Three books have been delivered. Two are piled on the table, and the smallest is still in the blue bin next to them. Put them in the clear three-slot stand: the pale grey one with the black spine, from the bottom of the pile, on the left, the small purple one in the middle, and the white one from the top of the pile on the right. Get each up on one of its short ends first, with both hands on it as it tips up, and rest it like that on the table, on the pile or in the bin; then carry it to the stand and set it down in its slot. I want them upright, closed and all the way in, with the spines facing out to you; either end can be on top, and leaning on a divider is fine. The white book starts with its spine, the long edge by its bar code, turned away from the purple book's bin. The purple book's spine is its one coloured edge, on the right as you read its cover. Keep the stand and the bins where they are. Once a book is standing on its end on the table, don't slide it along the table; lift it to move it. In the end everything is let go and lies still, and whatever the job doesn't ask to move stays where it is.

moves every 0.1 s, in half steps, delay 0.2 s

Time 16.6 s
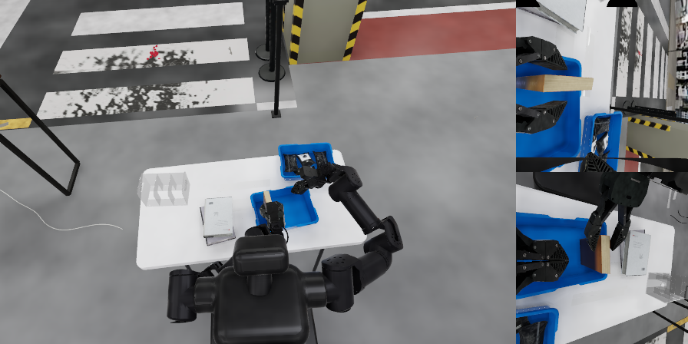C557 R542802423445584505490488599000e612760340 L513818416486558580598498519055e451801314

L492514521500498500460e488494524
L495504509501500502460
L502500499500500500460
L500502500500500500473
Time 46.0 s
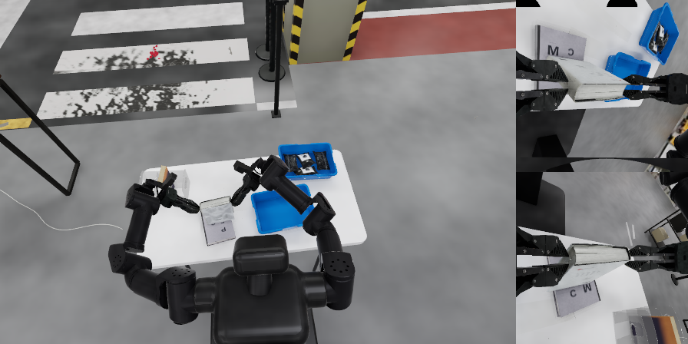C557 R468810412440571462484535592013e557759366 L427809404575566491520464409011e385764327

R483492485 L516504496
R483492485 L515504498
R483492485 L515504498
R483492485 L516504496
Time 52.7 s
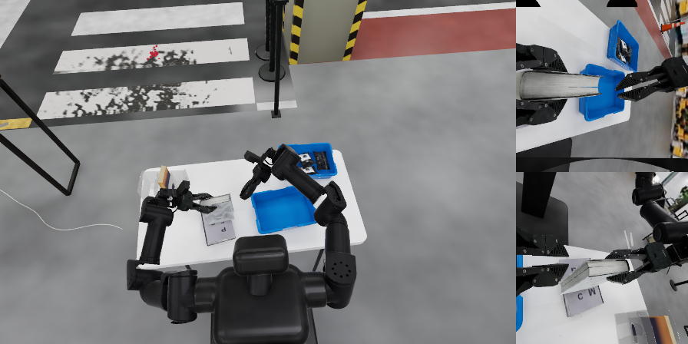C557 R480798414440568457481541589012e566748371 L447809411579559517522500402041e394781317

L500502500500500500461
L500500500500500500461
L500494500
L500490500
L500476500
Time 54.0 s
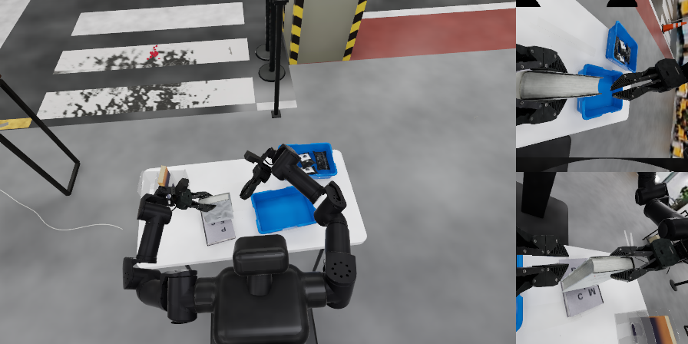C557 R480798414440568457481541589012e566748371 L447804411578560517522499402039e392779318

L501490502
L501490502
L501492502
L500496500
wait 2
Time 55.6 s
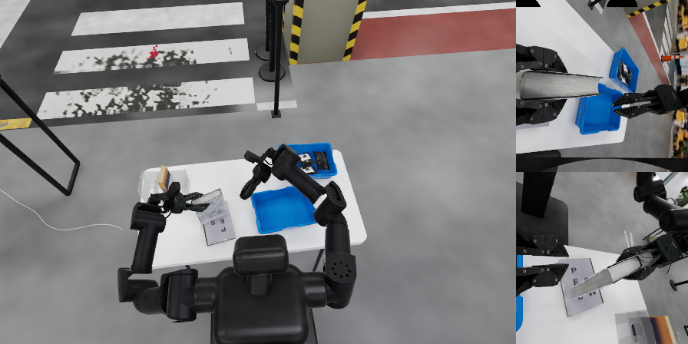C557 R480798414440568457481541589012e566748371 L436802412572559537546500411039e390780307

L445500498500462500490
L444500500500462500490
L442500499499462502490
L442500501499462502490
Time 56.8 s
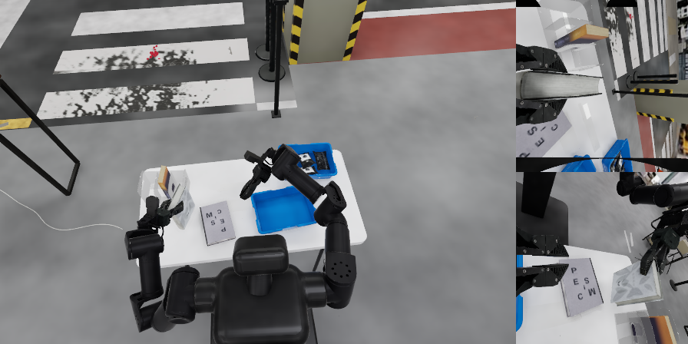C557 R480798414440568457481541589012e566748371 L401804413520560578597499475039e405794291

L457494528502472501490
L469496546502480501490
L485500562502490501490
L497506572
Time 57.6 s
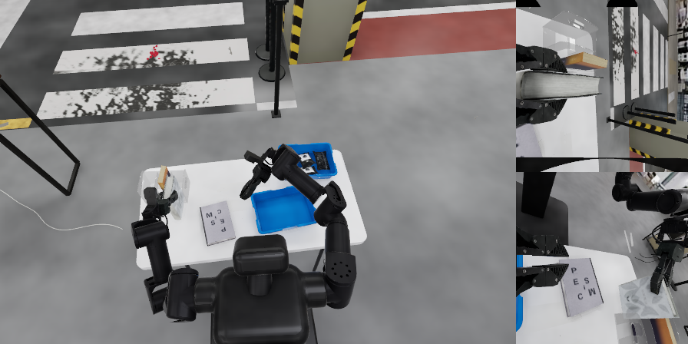C557 R480798414440568457481541589012e566748371 L390805427500559581600499501039e412796306

L499504560
L495508557
L497508551
L498504531
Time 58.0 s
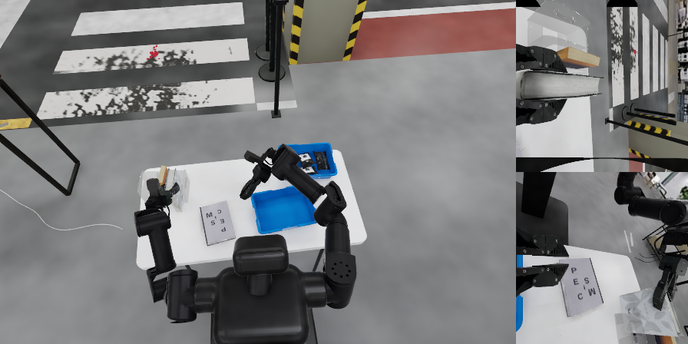C557 R480798414440568457481541589012e566748371 L390807440500559581600499501039e412794315

L500506523
L500508525
L500508525
L499506520
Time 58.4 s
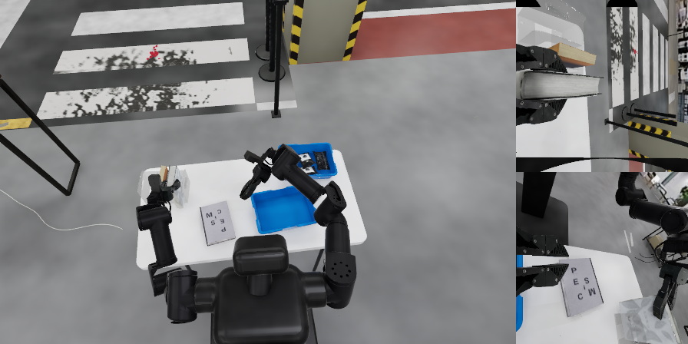C557 R480798414440568457481541589012e566748371 L389809446500559580600499501039e413792320

L498504516
L499502512
L498502514
L498502516
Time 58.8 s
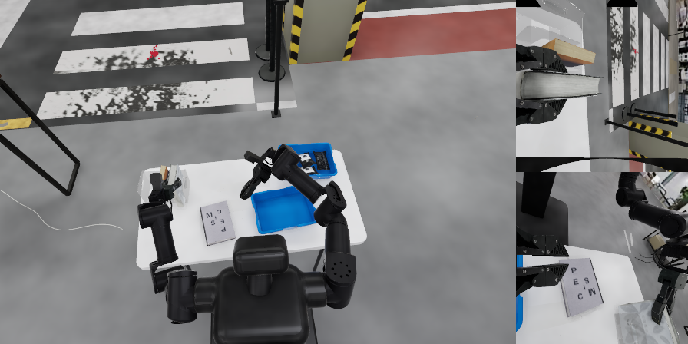C557 R480798414440568457481541589012e566748371 L389812449500559580600499501039e413792322

L500502516
L499500510
L498496506
L499494504
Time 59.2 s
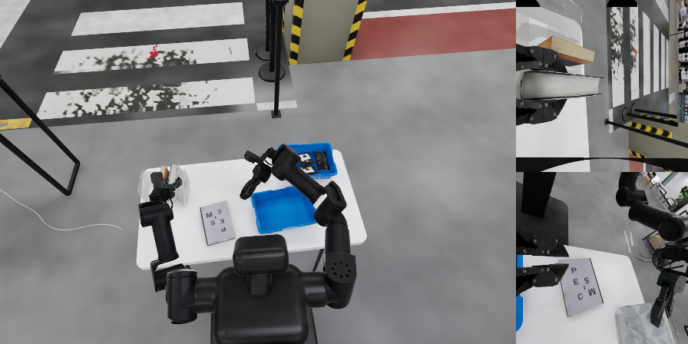C557 R480798414440568457481541589012e566748371 L389813451500559580600499501039e414791323

L499494504
L499494504
L499494504
L499494504
L499496502
hold
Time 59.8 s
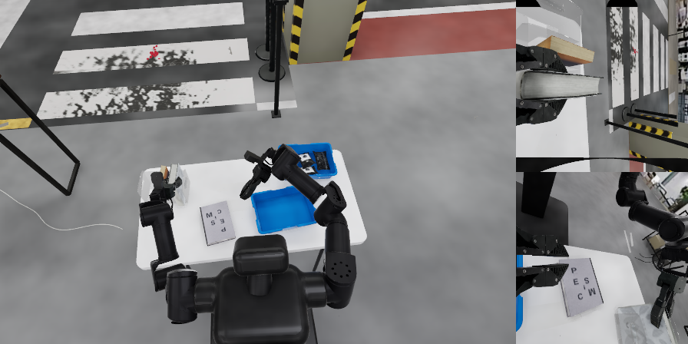C557 R480798414440568457481541589012e566748371 L389813452499559581600499501039e414791324

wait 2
L499500502
L499500504
L500502506
L500504508
L500506506
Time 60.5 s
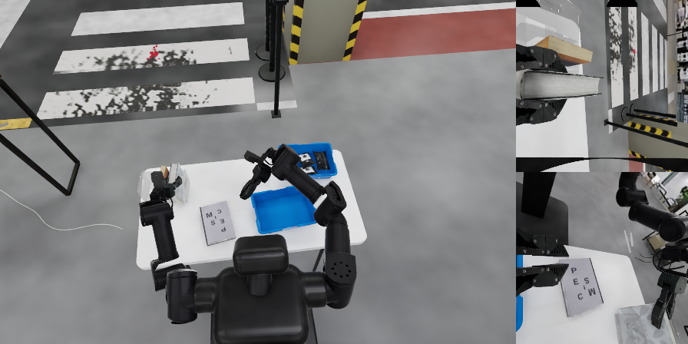C557 R480798414440568457481541589012e566748371 L389813453499559581600500501039e414791324

L499506502
L500508500
L500508500
L501508498500500500514
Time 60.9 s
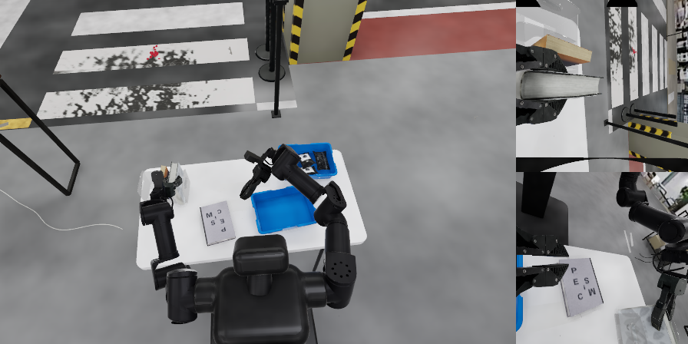C557 R480798414440568457481541589012e566748371 L389813454499559581600500501039e414791325

L501506498500500500513
L501506498498500499511
L502516494494500498505
L502518494
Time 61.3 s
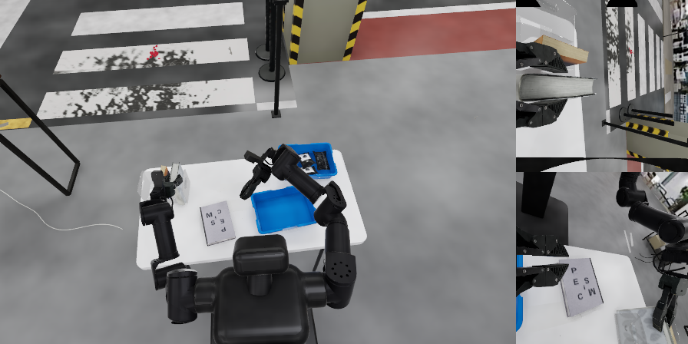C557 R480798414440568457481541589012e566748371 L389812454499557582600501501047e414791325

L502514494
L501510496
L501508498
L501506498
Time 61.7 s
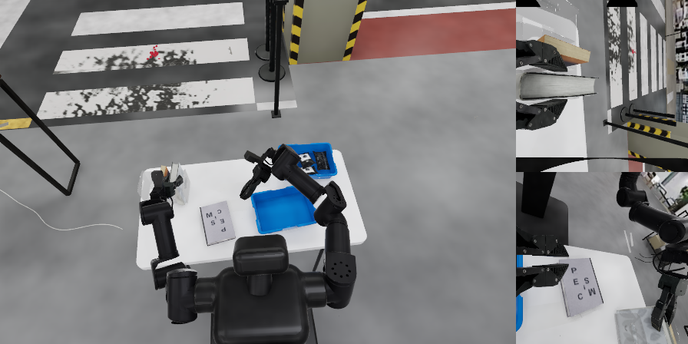C557 R480798414440568457481541589012e566748371 L389813454499558581600500501050e414790325

hold
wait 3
R499504498504500499500 L501492490
R499508496506500500500 L501484482
R500516494511500499500 L499466467
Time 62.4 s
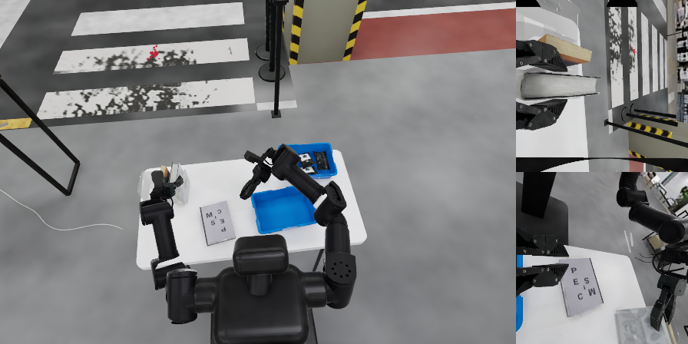C557 R480798414441568457481540590012e567748371 L389813453499559581600500501050e414791324

R500526492517502498500 L498454452
R500518492511500499500 L498464468
R501520488511500499500 L501466467
R499526489519500499500 L505464450501502502500
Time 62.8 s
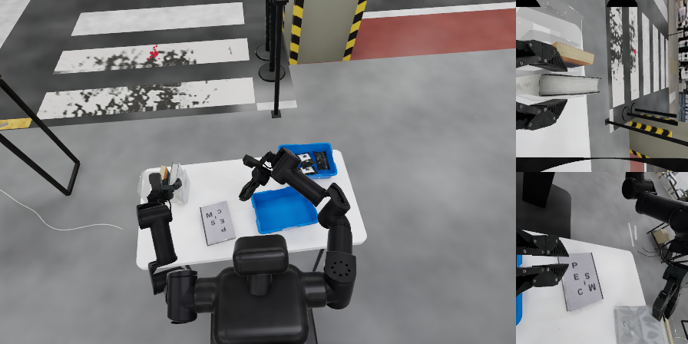C557 R479800413441572463482532593012e570750369 L389808446499559580600500501050e412792320

R500524485516498500500 L500462454503502505500
R500528485516500500500 L509480453502510509492
R497532487523500498500 L517492444503516513492
R497536481525500498500 L522514440501522519488
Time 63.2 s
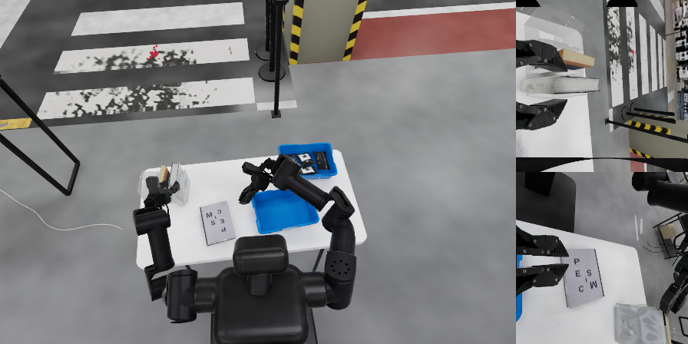C557 R478804411441576472482521596012e575754367 L390801438500559581600502499050e410793314

R497536479525500498500 L530532442500526523492
R500540477525498498500 L531542444500528525489
R497538479525498498500 L531544444500528525492
R500526484515498500500 L518528465500516515495
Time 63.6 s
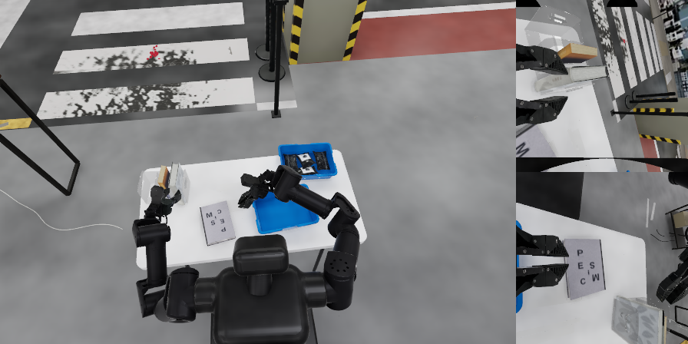C557 R477810409441580488482502598012e581759363 L396804426505558581597517482038e405793299

R498524483515498500495 L520526464500516515492
R499530489523500498495 L526528455502524523494
R499526481513500499500 L519528466500516515495
R499526481513500499500 L519530466498516514493
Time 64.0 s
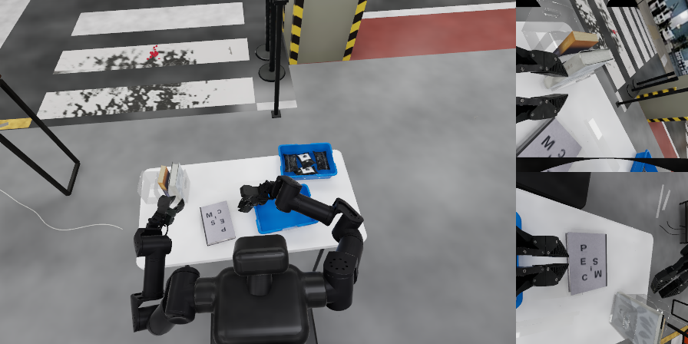C557 R477815407442581498482489598011e585763359 L400809420509558581591528470031e402792288

R499530487523500500500 L526530457501524521494
R499526481513498499500 L518526465500518515495
R499528481513498497500 L518528463500518515492
R497528489523500498500 L524532455501524521493
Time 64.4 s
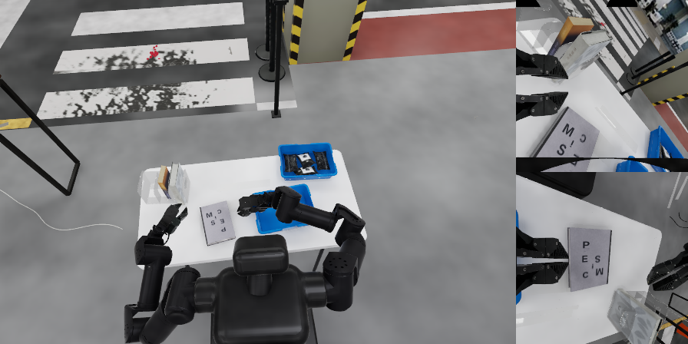C557 R476820404442581510482475595006e588767355 L406816411514559579580541455023e399788276

R499526479513500499500 L518528465498514514495
R501528480513500499500 L519526466500516515493
R499528489523500498500 L528530458503526521494
R499528481511498497500 L518528465498516514495
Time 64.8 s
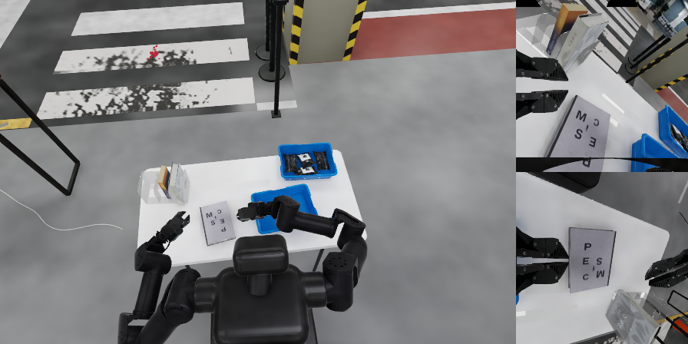C557 R475824402442579520482463591006e589769352 L410822404517561578568550446016e397783269

R499528479511498499500 L516530465498516514495
R497528487523500500500 L528532458503524521500
R499528479513498499500 L519528466499516512500
R499526479511498499494 L519526468497514510492
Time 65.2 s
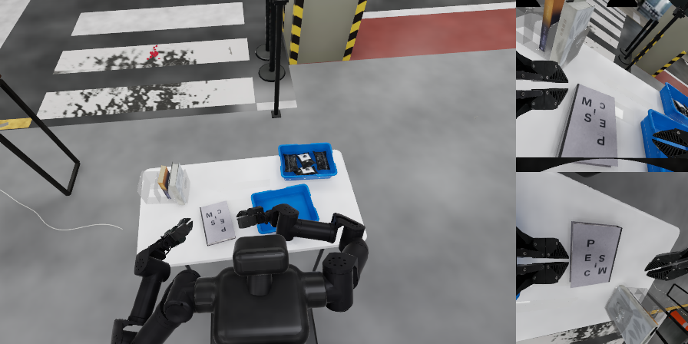C557 R474828401443576531482451585006e590771350 L414827396520562576551559438009e394779264

R500520492517500498494 L519524468502518517493
R497530479513500497500 L519526466500518515500
R497518487506500500500 L514516479498510506500
R497514487506498500500 L508512486500506506500
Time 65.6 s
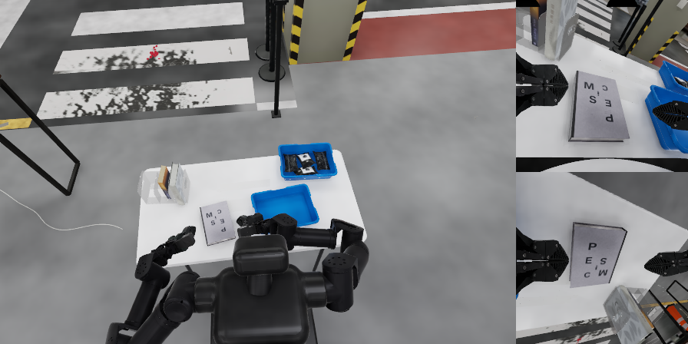C557 R474832399443572539481442579000e591774347 L418832390523565573536564432000e392774260

R498510493508500500500 L509512484502508509500
R499516489506500500500 L513512483500510508500
R500512492506500500500 L510508486500508506500
R500512494 L509506488501506504500
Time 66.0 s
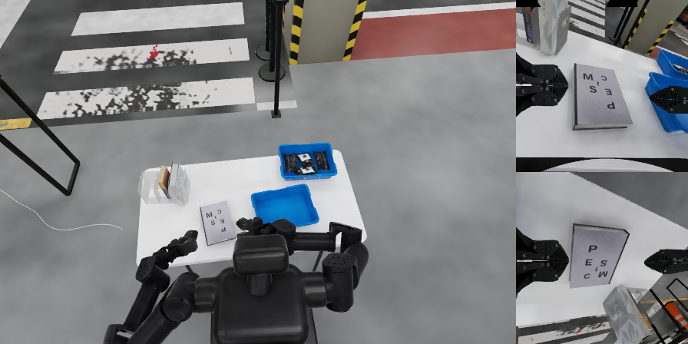C557 R473835397443570543481437576000e590776346 L420835386523566571528566430000e391772259

R500508494502500499500 L506504491
R499506496504500499500 L508504494501504502500
R500508494506500500500 L508504492501506504500
R500510494 L509506490499506504500
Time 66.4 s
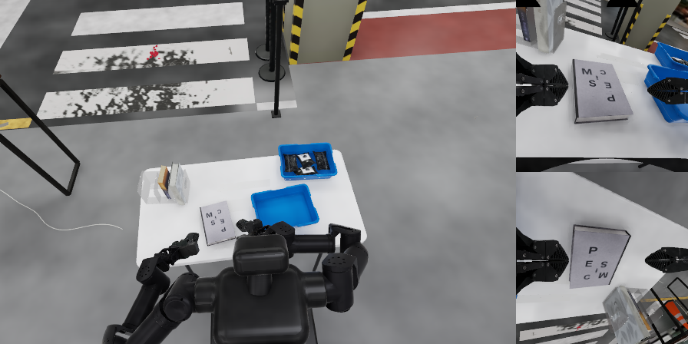C557 R473836397444569546480435573000e590777345 L422837384524567571524566429000e390771258

R500508494 L505502495
L504500499
hold
hold
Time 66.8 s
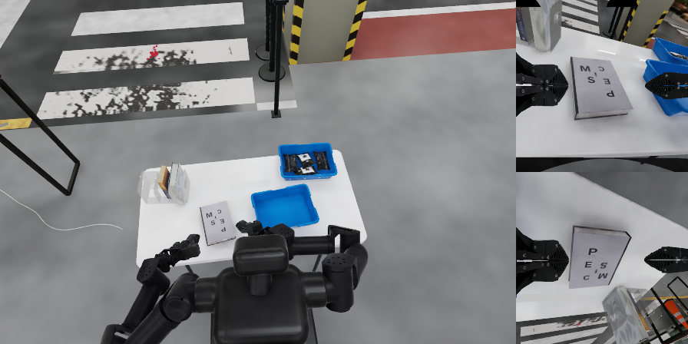C557 R473837396444568547480434572000e590777344 L423838382524568570520567428000e390770258

Le521518491
Le543538485
L497496505e556546486
L497496505e559548489
Le567550491
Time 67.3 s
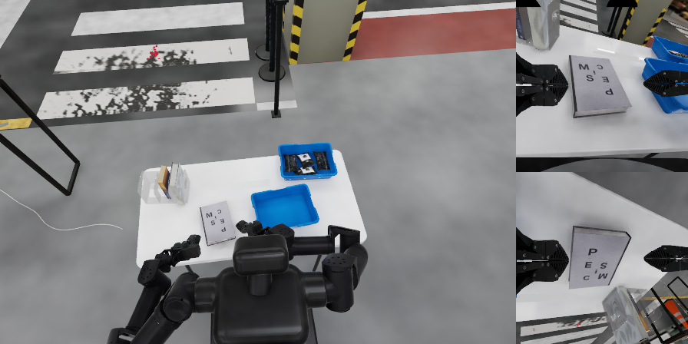C557 R473837396444568547480433572000e590777344 L423838382525568569520566428000e395774256

Le574554495
Le581556499
Le566544501
hold
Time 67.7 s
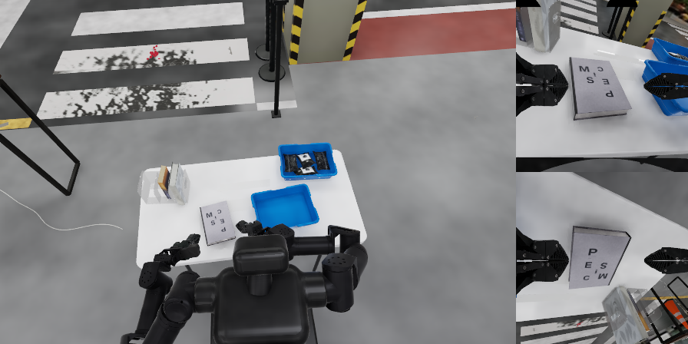C557 R473837396444568547480433572000e590777344 L423837382525567570520567428000e404781255

L501504496
L503506495
L501504498
hold
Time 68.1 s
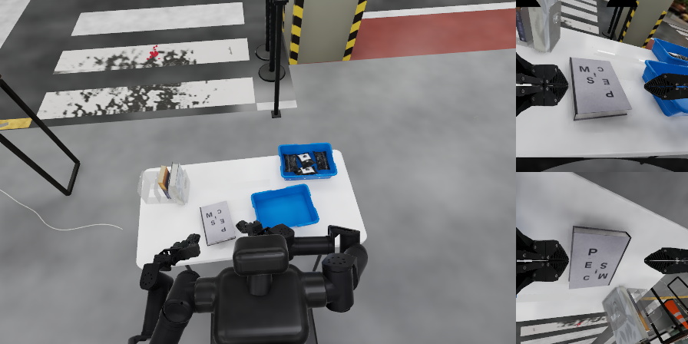C557 R473837396444568547480433572000e590777344 L423837382525567570520567429000e409784255

hold
hold
hold
hold
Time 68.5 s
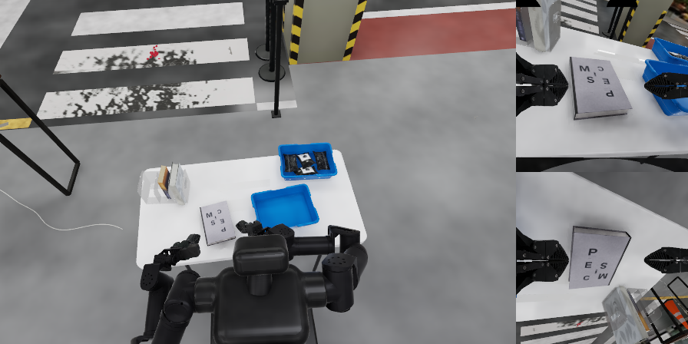C557 R473837396444568547480433572000e589777344 L423838382525567570520567428000e411786255

hold
R498516506503504497500 L501514504499498504500
R497530512504508493500 L501530511499494510500
R492554506506506493500 L507550512504492509500
R492566508510506494500 L510564511507494506500
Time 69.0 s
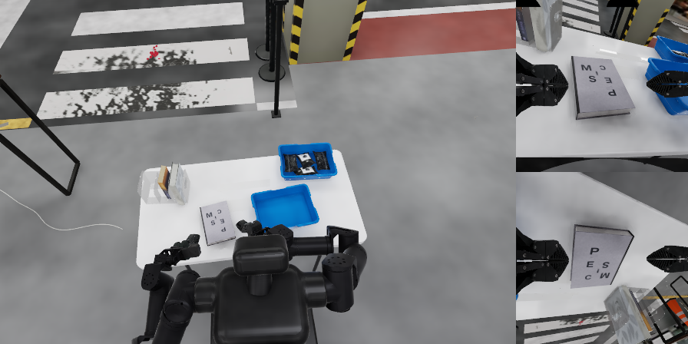C557 R473839397446568550481433571000e588778344 L422840383521568570519567428000e412787256

R498554499505504495500 L508550502
R497544495506500500500 L506544500506500502500
R498546499512500503500 L503548503514500504500
R496548493508500502500 L512550495508500502500
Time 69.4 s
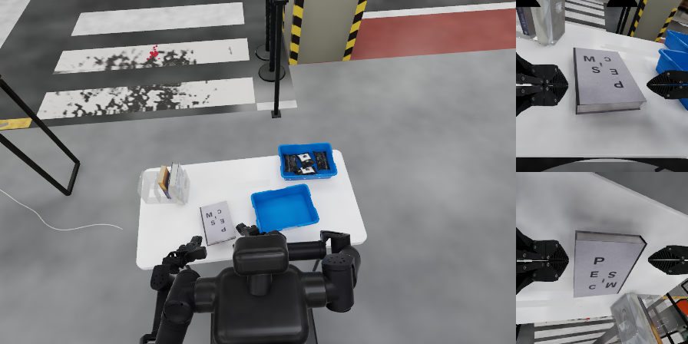C557 R472849399450566556481429568000e582783342 L423850385516566573518571432000e415789256

R489534489506500502500 L517534498504500501500
R480512490503498503500 L524512504e495500503
R475506485 L530502504501502498500e491498502
R474498487499496504500 L532496502501506496500
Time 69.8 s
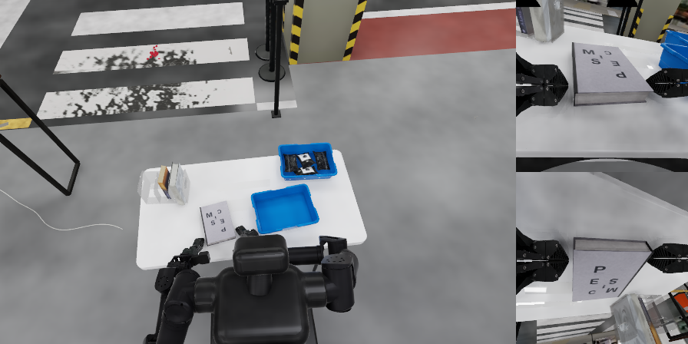C557 R470856398449562560483424563000e579786339 L424857385514562577517575437000e417790256

R474496483499494504500 L533496501502506494500
R474492481497494503500 L531492500502506494500
R475488479495494505500 L531490500500506494500
R475472477488492505500 L532474498494508492500
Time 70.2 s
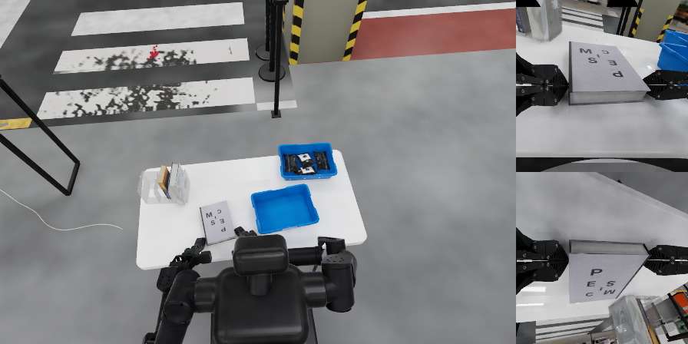C557 R469857398449561560483424563000e578786339 L426857386514562577517575437000e415789257

R475456477484492506500 L530456496490510489500
R474434481482492506500 L529436499489512487500
R473426478478490506500 L526430497488512484500
R473416476477492508500 L525422498486514484500
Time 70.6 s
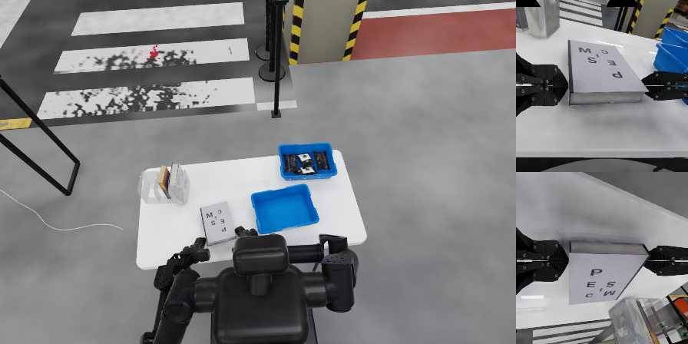C557 R470855397449566555482429568000e580785340 L427855385518566573518571432000e414789257

R474410474475492510500 L525420498484516483500
R475412470471492509500 L523418498480516480500
R477412471471494509500e500486516 L522420494478516480500
R475414469468496510500e496490514 L520424493477514479500
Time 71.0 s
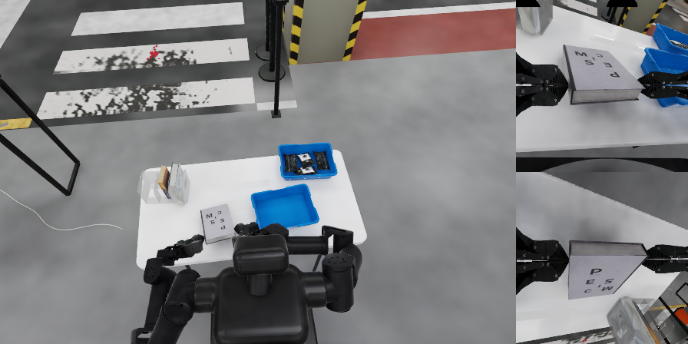C557 R471842394448576539481445581000e584779345 L428842382531575558520555419000e407787262

R476420465466496510500 L521428491475514479500
R478424465466494510500 L521434491475512479500
R477426469466492512500 L519440491475508479500
R473434491464494511500 L514452508472506480500
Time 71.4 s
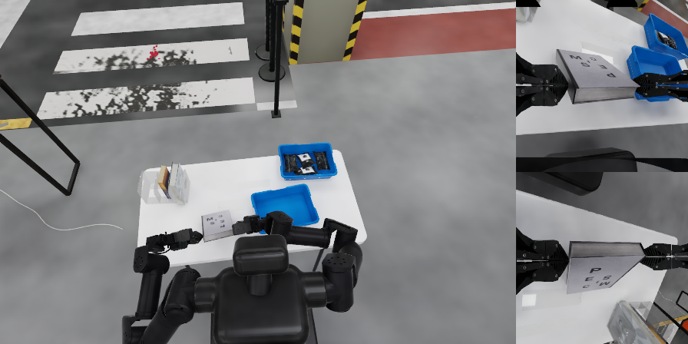C557 R472830389447582520483466593000e584776349 L428829379546580539520533408000e399786271

R470444513464494509500 L510458525470506480500
R467452537464494509500 L509468546470506480500e446464602
R466458551466496510500 L505476557470504480500e448454610
R464464557467498508500 L503486559468504481500
